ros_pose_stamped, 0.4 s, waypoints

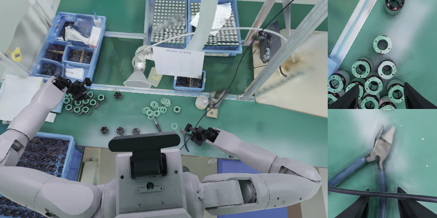R 318 -237 14, 22 36 -91, 82 -57 -2, 36. L 605 386 157, 12 -34 -93, -94 -34 0, 55. Camera 39 -44 1306, 35 -2 -94, -9 -100 -1
right_pose: {position: {x: 0.3183, y: -0.2368, z: 0.0138}, orientation: {x: -0.865, y: -0.452, z: -0.187, w: 0.111}}
right_gripper: {position: 0.0356}
left_pose: {position: {x: 0.6048, y: 0.3862, z: 0.1570}, orientation: {x: 0.806, y: -0.563, z: 0.151, w: 0.106}}
left_gripper: {position: 0.0552}

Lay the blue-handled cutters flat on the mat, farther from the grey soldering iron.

right_pose: {position: {x: 0.3172, y: -0.2393, z: 0.0138}, orientation: {x: -0.866, y: -0.451, z: -0.185, w: 0.115}}
right_gripper: {position: 0.0000}
left_gripper: {position: 0.0561}
